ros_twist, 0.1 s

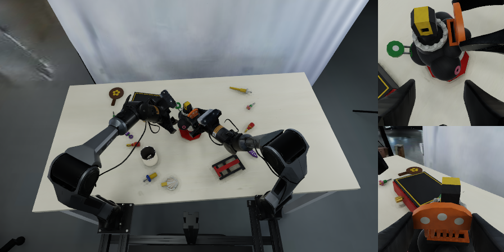R 357 -38 179, 76 61 -23, 63 -77 3, 55. L 335 57 207, 41 -46 -79, -84 -53 -12, 47. Camera -161 4 934, 53 -2 -85, -5 -100 -1

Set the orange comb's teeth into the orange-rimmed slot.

right_twist: {linear: {x: 0.027, y: -0.004, z: -0.003}, angular: {x: 0.08, y: 0.00, z: -0.06}}
right_gripper: {position: 0.044}
left_twist: {linear: {x: 0.000, y: 0.000, z: 0.000}, angular: {x: 0.00, y: 0.00, z: 0.00}}
left_gripper: {position: 0.047}
